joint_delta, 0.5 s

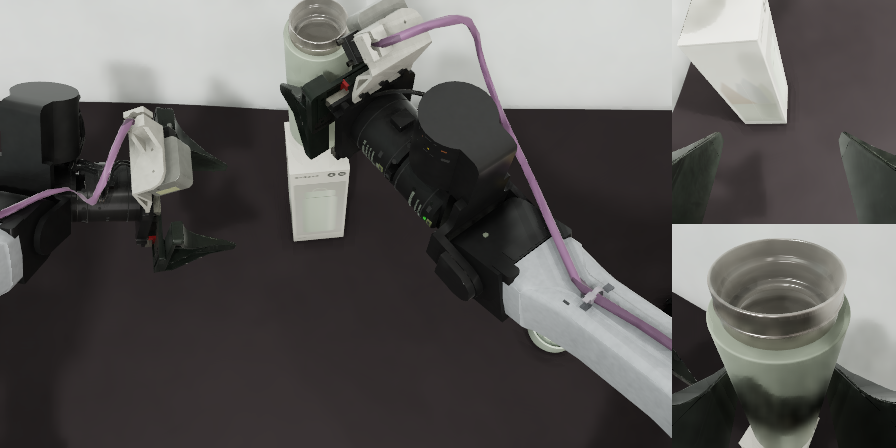R joints 37 91 68 22 0 0, 417 -3 294, 81 59 -2, 59 -81 0, 60. L joints -11 92 58 -5 63 44, 348 97 160, 17 -94 -29, -98 -14 -12, 86. Camera 5 -3 849, 42 -3 -91, -1 -100 3

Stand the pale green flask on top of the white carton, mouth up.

R500500496503495500459 L500500500500500500501
